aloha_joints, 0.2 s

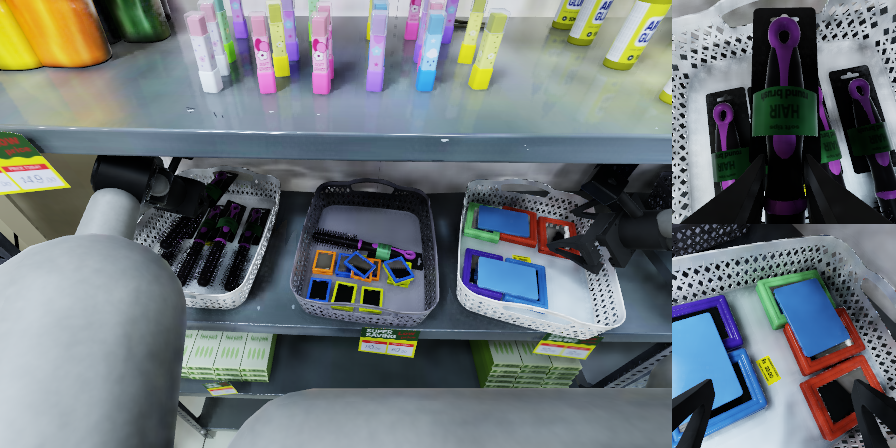R joints 37 58 53 -139 24 36 -54, 457 -338 129, 64 38 -67, 68 -69 26, 86. L joints -2 36 14 -122 5 73 -38, 566 340 97, 61 -13 -78, -27 -96 -5, 24. Torso joints 709. Base. Camera 64 62 547, 70 0 -72, 0 -100 0
[-0.033, 0.630, 0.237, -2.125, 0.094, 1.278, -0.660, 0.27, 0.644, 1.008, 0.917, -2.426, 0.425, 0.621, -0.939, 0.96, 0.709, 0.000, 0.000, 0.000]

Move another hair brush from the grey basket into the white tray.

[-0.023, 0.591, 0.274, -2.082, 0.070, 1.307, -0.619, 0.04, 0.644, 1.008, 0.917, -2.426, 0.425, 0.621, -0.939, 0.97, 0.709, 0.000, 0.000, 0.000]
